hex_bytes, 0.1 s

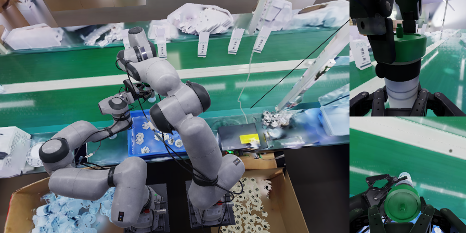R -180 972 782, 3 100 -1, 94 -2 34, 70. L -172 1056 788, 74 26 62, 64 0 -77, 54. Camera 1189, -1 88 48, 100 2 0

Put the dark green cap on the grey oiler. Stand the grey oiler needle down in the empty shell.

800800800800800800990800800800800800800D73
